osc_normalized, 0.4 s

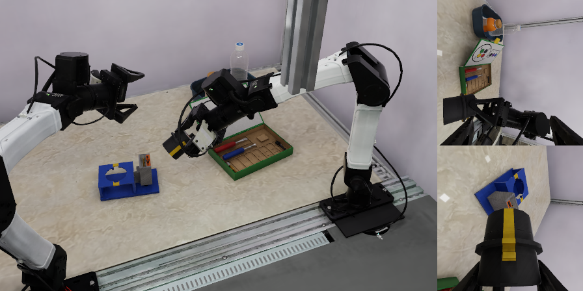R 245 -3 170, 40 65 -64, 40 51 76, 56. L 283 104 316, 42 -84 -33, 9 -32 94, 79. Camera -643 245 909, 72 -27 -64, -36 -93 -1

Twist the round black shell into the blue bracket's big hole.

[0.124, 0.022, 0.147, 0.418, 0.070, -0.090, 0.68, 0.000, 0.000, 0.000, 0.000, 0.000, 0.000, -0.70]
